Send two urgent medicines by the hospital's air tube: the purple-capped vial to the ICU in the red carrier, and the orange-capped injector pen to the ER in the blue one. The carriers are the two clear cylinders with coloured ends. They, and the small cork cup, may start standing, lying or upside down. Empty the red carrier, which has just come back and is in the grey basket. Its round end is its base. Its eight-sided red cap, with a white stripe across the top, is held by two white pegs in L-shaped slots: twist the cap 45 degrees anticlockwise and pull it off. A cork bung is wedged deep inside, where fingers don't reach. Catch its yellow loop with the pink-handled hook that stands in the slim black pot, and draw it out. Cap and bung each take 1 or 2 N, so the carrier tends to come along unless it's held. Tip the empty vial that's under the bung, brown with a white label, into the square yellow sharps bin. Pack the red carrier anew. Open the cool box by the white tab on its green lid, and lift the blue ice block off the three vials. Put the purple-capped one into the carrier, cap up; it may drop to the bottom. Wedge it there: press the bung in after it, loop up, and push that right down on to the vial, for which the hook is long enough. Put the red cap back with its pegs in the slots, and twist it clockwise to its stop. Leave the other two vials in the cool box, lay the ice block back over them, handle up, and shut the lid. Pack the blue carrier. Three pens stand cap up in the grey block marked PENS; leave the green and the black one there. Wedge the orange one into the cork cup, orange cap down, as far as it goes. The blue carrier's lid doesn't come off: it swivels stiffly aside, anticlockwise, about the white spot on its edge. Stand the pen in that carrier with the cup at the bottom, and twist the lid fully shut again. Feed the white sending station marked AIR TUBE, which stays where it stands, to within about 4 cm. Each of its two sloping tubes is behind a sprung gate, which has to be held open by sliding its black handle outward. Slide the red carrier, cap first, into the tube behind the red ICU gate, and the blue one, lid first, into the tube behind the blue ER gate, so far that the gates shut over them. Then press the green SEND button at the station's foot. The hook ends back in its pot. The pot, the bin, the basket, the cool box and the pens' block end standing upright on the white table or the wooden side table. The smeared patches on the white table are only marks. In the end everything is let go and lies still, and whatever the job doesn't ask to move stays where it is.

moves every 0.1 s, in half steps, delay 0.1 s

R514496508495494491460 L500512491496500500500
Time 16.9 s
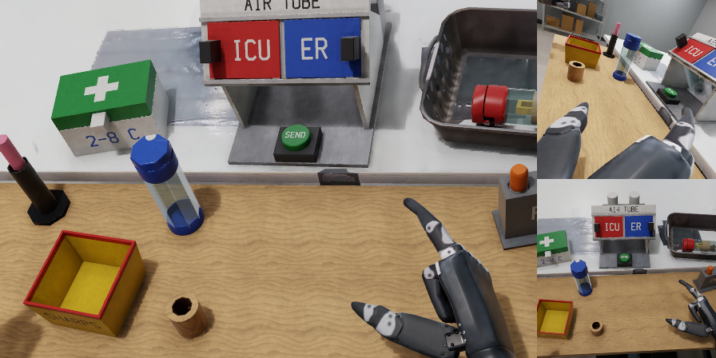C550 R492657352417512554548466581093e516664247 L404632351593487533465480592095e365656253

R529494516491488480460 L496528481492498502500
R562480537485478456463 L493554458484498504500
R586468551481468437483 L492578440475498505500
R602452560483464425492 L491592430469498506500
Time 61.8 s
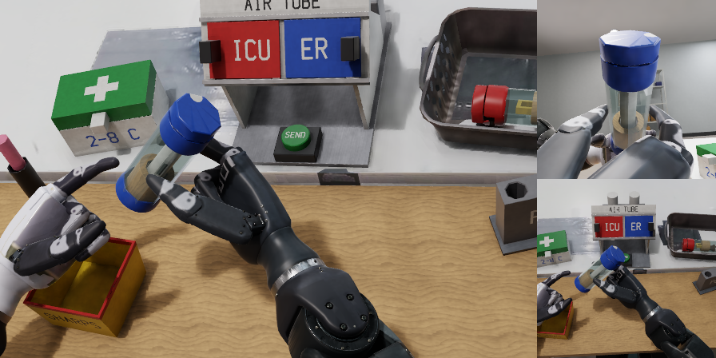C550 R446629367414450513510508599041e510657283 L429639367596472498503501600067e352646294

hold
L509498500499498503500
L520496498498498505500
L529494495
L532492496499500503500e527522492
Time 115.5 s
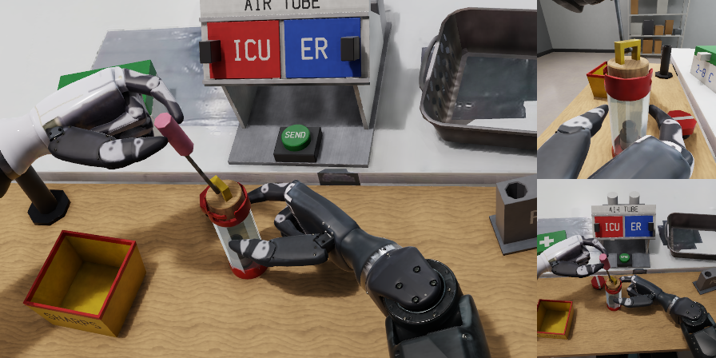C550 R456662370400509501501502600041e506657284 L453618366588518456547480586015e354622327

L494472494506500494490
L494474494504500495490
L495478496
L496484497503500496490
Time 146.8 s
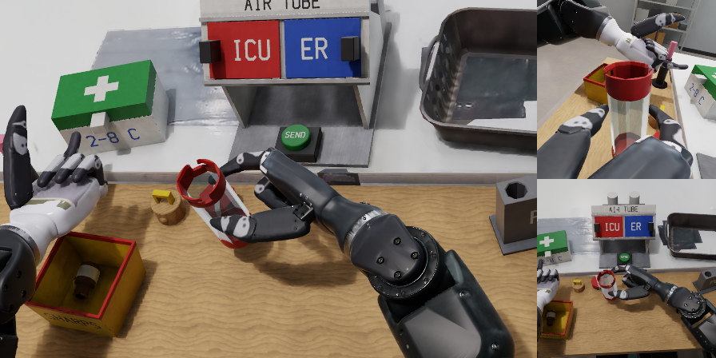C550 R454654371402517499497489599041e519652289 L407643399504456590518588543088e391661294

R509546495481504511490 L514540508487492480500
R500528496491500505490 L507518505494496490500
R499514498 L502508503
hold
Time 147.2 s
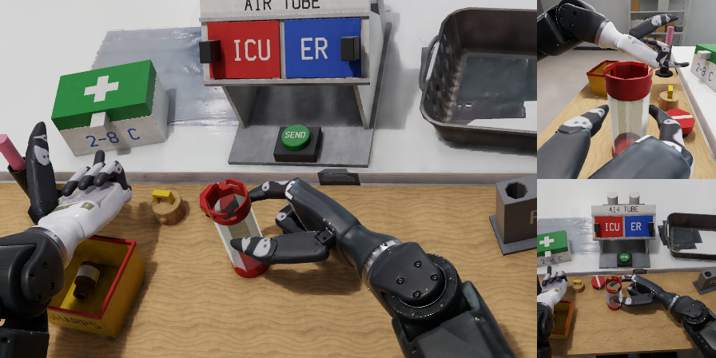C550 R456662370401511500500502600041e518654286 L409651400494464593527589537088e398661294

hold
hold
hold
L501498511
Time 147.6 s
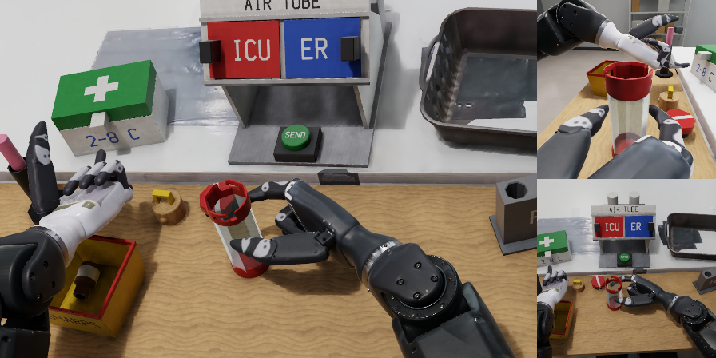C550 R456662370401511500500502600041e518654286 L409651400494464593527589537088e398661295

L501498522
L499486531512504500500
L499474531522510499500
L491460517537516497500
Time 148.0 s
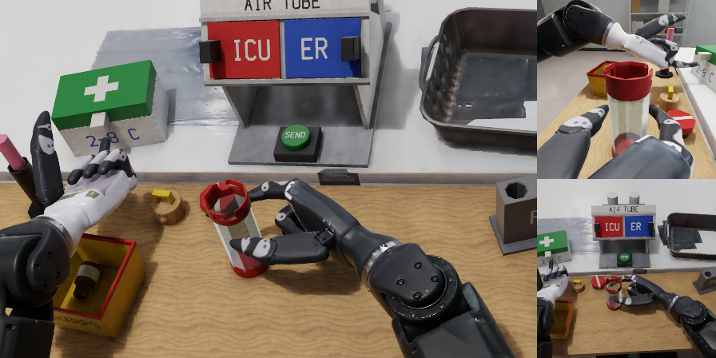C550 R456662370401510500500502600041e518654286 L410649404495459591530586541089e398660297

L484448504548518496500
L484444511534512499500
L484454525514506501500
L492446543507504501500
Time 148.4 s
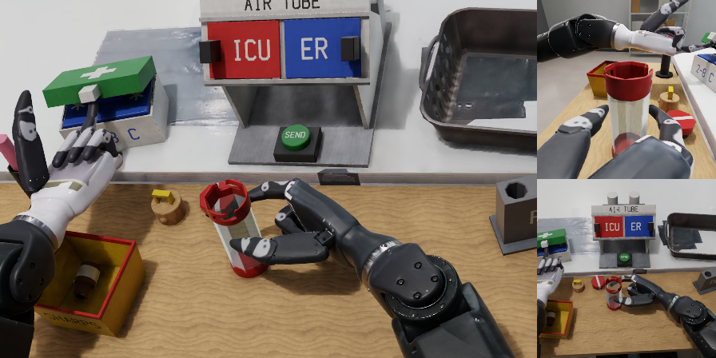C550 R456662370401510500500502600041e518654286 L408640407501438579536574557089e392659299

L497440552505502502500
L497448561
L498458565e487462567
L498472570e485458568
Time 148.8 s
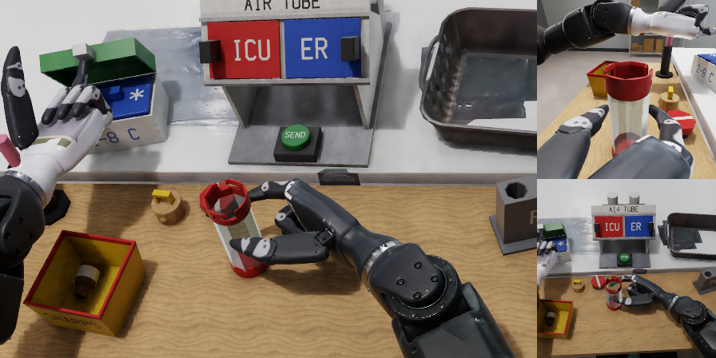C550 R456662370401510500500502600041e518654286 L407631418502437577538572558089e390654310

L497480573
L498488558
L499492544
L502488512
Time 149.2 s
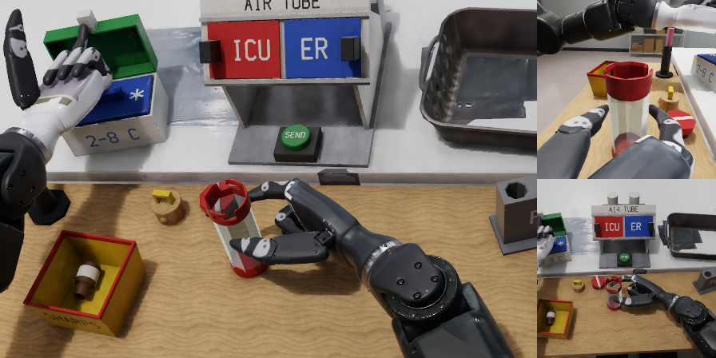C550 R456662370401510500500502600041e518654286 L407629428502436577537572559089e389648319

L500486488
L501482469
L498490460
L498498471e484512479
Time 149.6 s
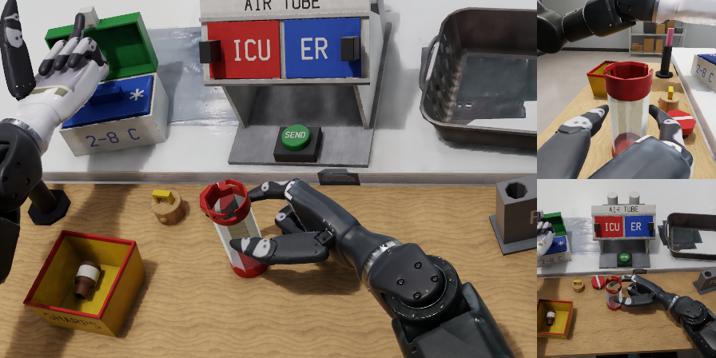C550 R456662370401510500500502600041e518654286 L407625426503435576537571560089e389648319

L500504488e486504492
L503506496
hold
hold
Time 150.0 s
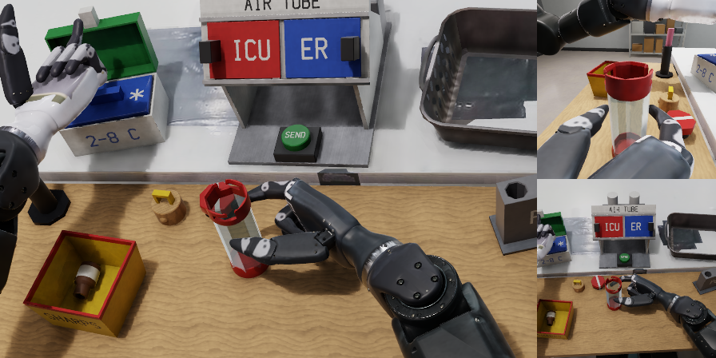C550 R456662370401510500500502600041e518654286 L408625424502435576537571559089e388649317

hold
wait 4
L495492503505496509460
L490482503511494515460
L485460506524488535463
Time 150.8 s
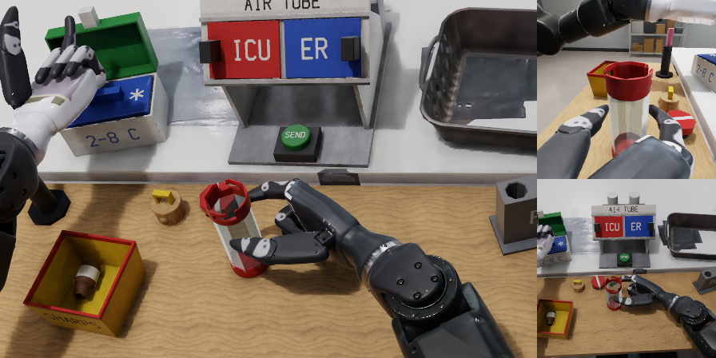C550 R456662370401510500500502600041e518654286 L407624424504435576534572561061e387649317

L483444507532484549484
L491434505538484559493
L503430501541486564500
L518438499540490567500
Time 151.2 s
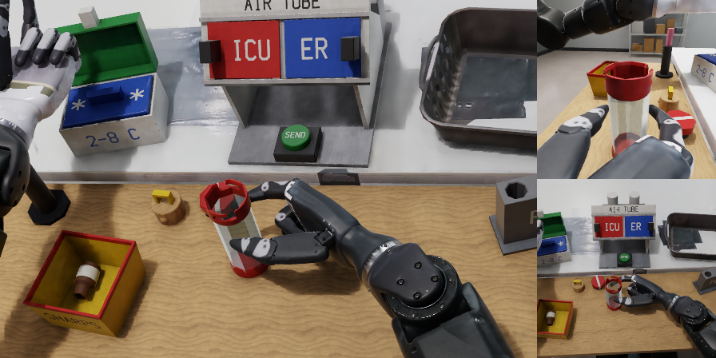C550 R456662370401510500500502600041e518654286 L404614424521424561502563578033e382646320

L529444498539494570500
L541458495535498572500
L547468494534500573500
L554486495529502573500
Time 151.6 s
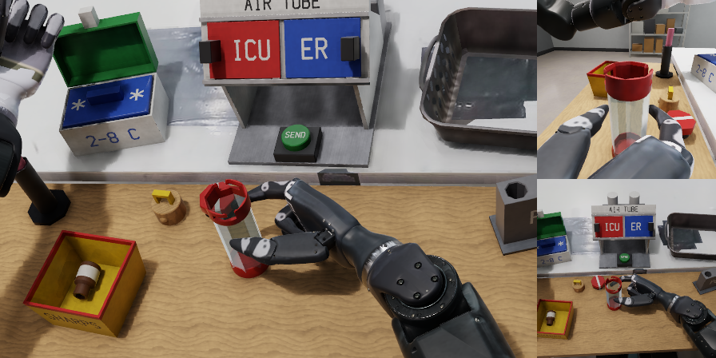C550 R456662370401510500500502600041e518654286 L412605423560432542471530591033e375639325

L557498496526504575500e480470522
L558518497522506577500e481468520
L553534500517508575500
L543554503512510578500
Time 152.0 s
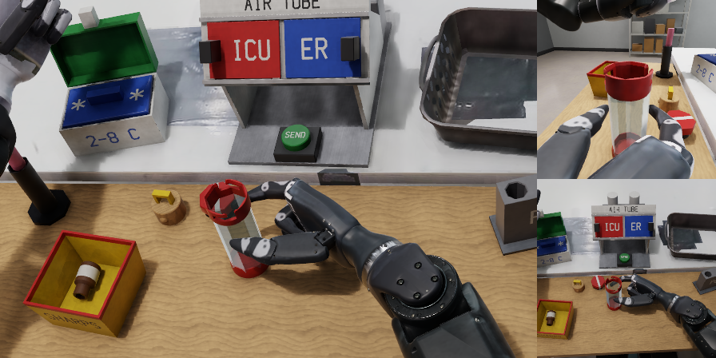C550 R456662370401510500500502600041e518654286 L422607421587461532466501594033e371634328

L535562506510508579500
L520576507505508579500
L511586508501508580500
L487594510496506580500
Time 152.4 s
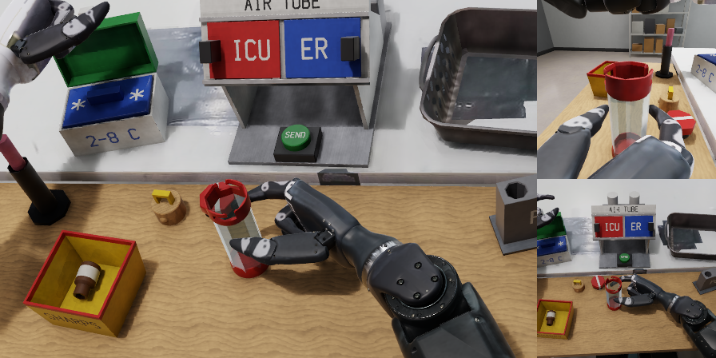C550 R456662370401510500500502600041e518654286 L429624422595518525479478595033e365624332

L472596511492504580500
L453590510490502577500
L445582508490500572500
L438568507488498561500e493468513
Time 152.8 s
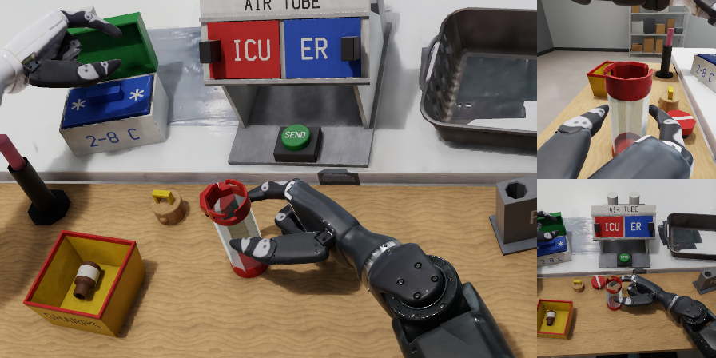C550 R456662370401510500500502600041e518654286 L423642423577560521492477597033e362617335

L437558506489498554500
L452538504491498537500
L467524502493498524500
L485508502498498513500
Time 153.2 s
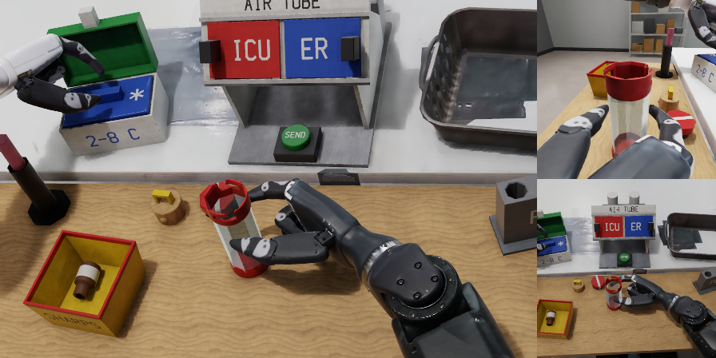C550 R456662370401510500500502600041e518654286 L412653423554583517497482598033e361612337

L494500501
hold
hold
hold
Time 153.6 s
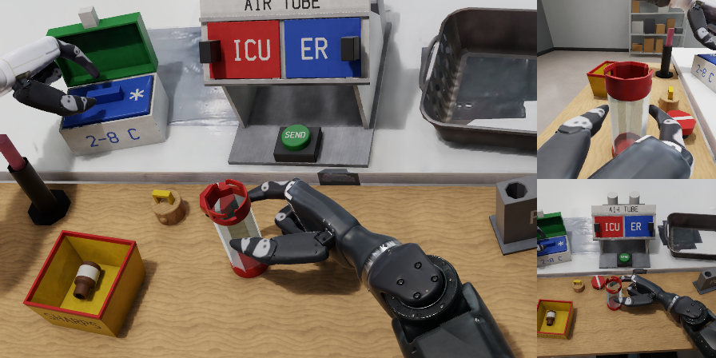C550 R456662370401510500500502600041e518654286 L411654424550585517497482598033e361611337

L501508506
L507514508
L509516509
L514510504
L509508504
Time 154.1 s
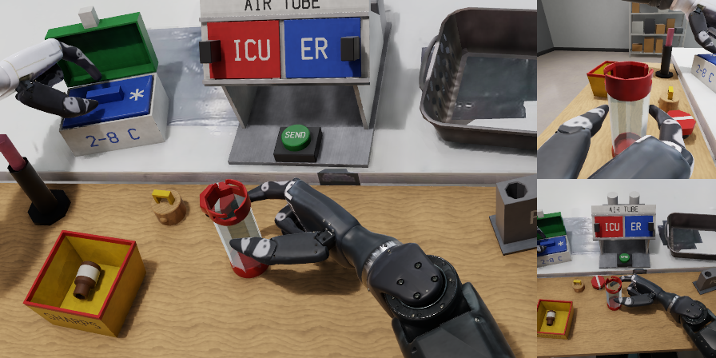C550 R456662370401510500500502600041e518654286 L411656425550585516497483598033e363612338

L509510504
L512514505
L514514504
L511510503
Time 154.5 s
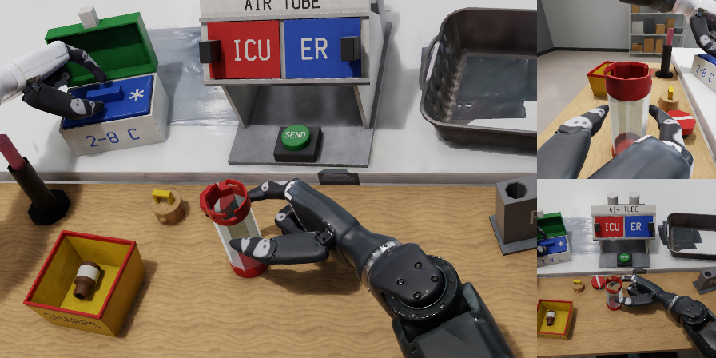C550 R456662370401510500500502600041e518654286 L412658425550585516497483598033e364613338

L505504502502500499468
L504500503502500499468
L503500501500500500493
L504500500500500500493
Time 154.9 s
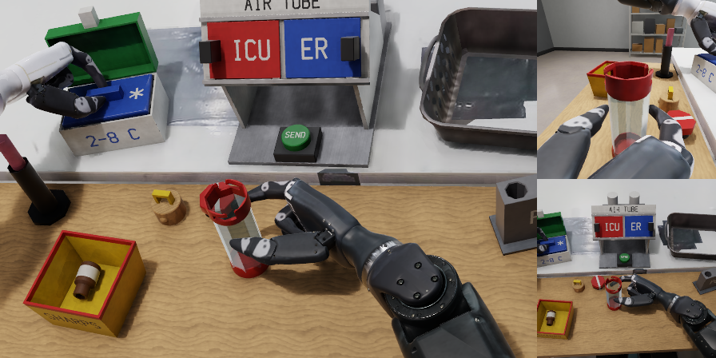C550 R456662370401510500500502600041e518654286 L413659426550585517497483598010e365613339

L504500500500500500493
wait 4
L500490500
L497478499
L484460495
L467446491499502498493
L443450488497500499493
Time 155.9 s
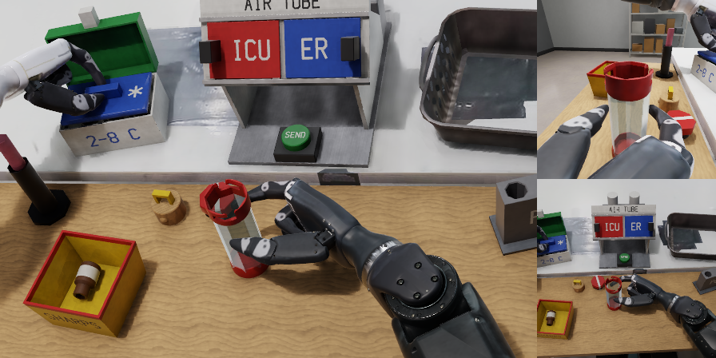C550 R456662370401510500500502600041e518654286 L412655424549586516498483599010e363612338

L426460486
L433470487498496501493
L430484486497494499493
L426494486496494497493
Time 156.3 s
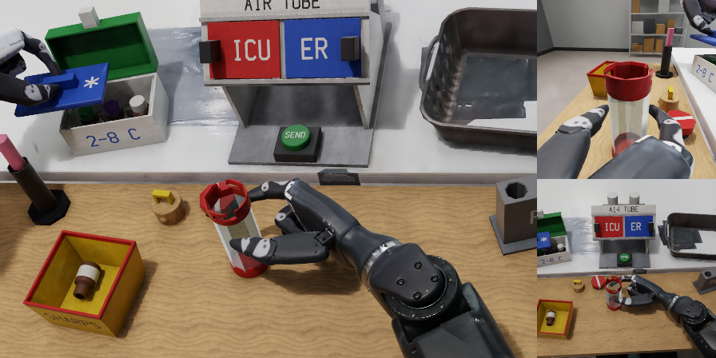C550 R456662370401510500500502600041e518654286 L400648422549586516496484599010e353606334

L416498489497492499493
L442498494498494501493
L447512500500488500493
L444526506501482497493
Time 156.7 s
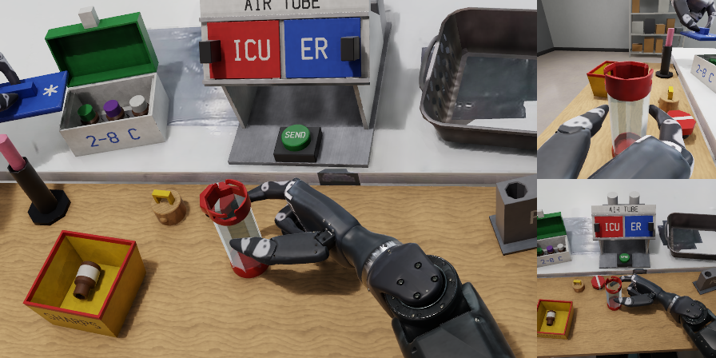C550 R456662370401510500500502600041e518654286 L389648421548586517492485598010e349605331

L435536507501480497493
L448544509499478498493
L472544511501480497493
L490540510501482497493
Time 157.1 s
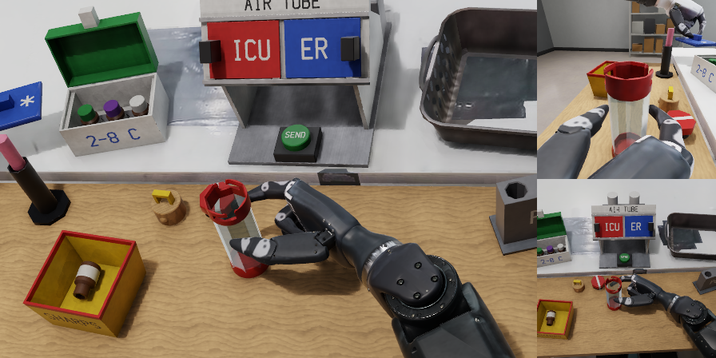C550 R456662370401510500500502600041e518654286 L378654423545586524479483596010e348608329

L493532508501486497493
L492526507501488497493
L492516507501492497493
L498514505499492498493
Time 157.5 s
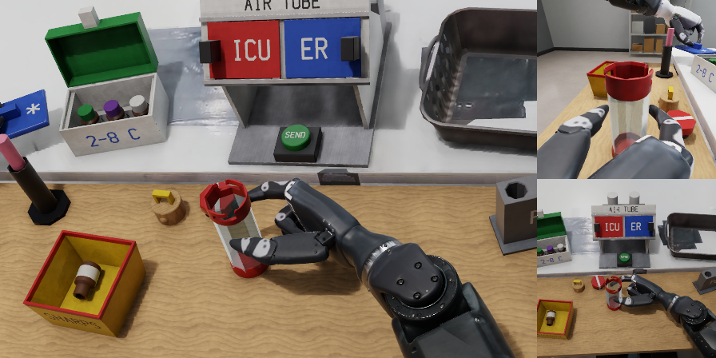C550 R456662370401510500500502600041e518654286 L377660425543585529471483594010e351613330

L498512505500492500493
L501512506502494499493
L501514506502494499493
L498516505502492499493
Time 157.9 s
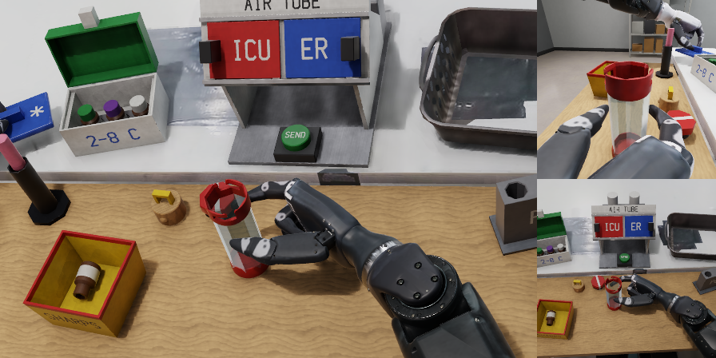C550 R456662370401510500500502600041e518654286 L376663426542585531467482593010e353614330

L499510503
hold
hold
L498496501
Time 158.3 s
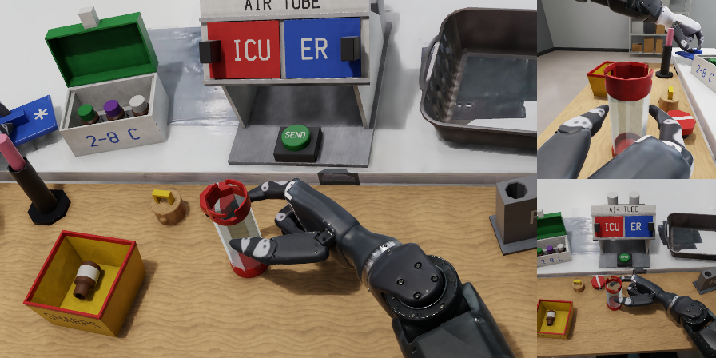C550 R456662370401510500500502600041e518654286 L377665426541585532465482592010e354616331

hold
hold
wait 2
L500508500
L497516499502498499493
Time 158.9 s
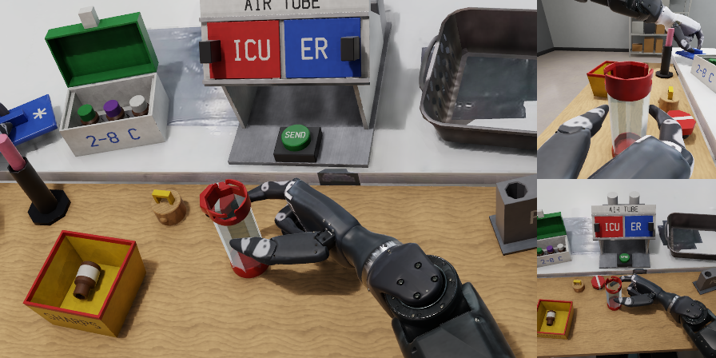C550 R456662370401510500500502600041e518654286 L376664427541585533464482592010e354616331

L496522497
L503522496
L503520498
L500518500
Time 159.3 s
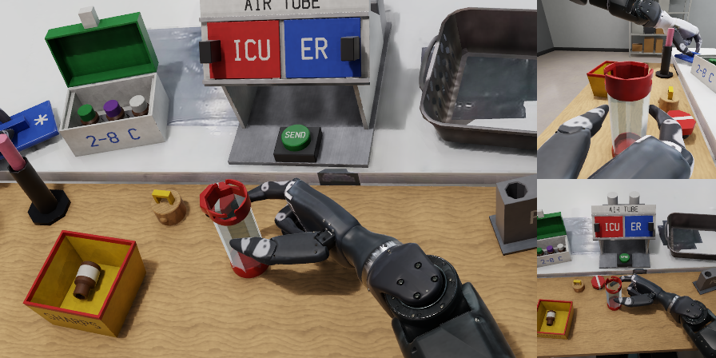C550 R456662370401510500500502600041e518654286 L376668426541585534463481591010e355618330

L500512500502500499493
L501512497
L502514499
L502510499500500500528
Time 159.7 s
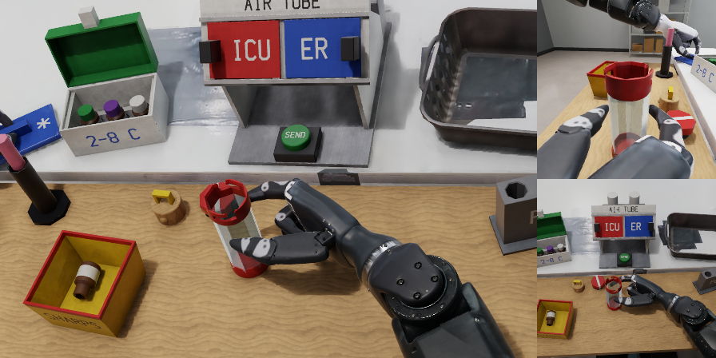C550 R456662370401510500500502600041e518654286 L376670427541584535462481591010e356619330

L502506499498500501528
L502504499498500501519
L501504497498500501505
L502504499
